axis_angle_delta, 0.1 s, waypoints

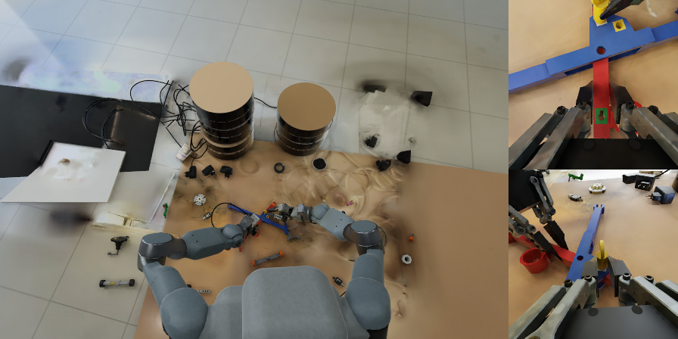R 458 -26 50, 22 85 -49, 97 -24 0, 14. L 405 31 21, 35 -37 -86, -70 -71 2, 18. Camera 66 52 1517, 40 -2 -92, -5 -100 0

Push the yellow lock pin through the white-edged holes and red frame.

right position: 0.0 -0.1 -0.4; rotation: -0.81 0.11 -0.58 0.3; gripper: 0.0
left position: 0.0 0.0 0.0; rotation: 0.59 0.74 -0.32 0.2; gripper: 0.0
